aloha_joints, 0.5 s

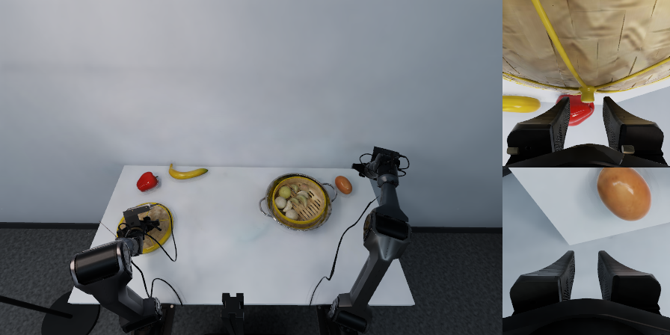R joints -21 120 -106 1 51 0, 504 -487 154, 47 -18 -86, 35 94 0, 23. L joints 21 93 -23 9 -26 -8, 330 415 63, 73 25 -64, -33 94 0, 34. Camera -103 4 951, 62 -2 -78, 0 -100 2
[0.373, 1.619, -0.404, 0.149, -0.456, -0.137, 0.34, -0.358, 2.092, -1.852, 0.009, 0.884, -0.006, 0.23]

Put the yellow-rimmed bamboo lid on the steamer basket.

[0.371, 1.623, -0.386, 0.130, -0.472, -0.115, 0.00, -0.358, 2.092, -1.852, 0.009, 0.884, -0.006, 0.24]
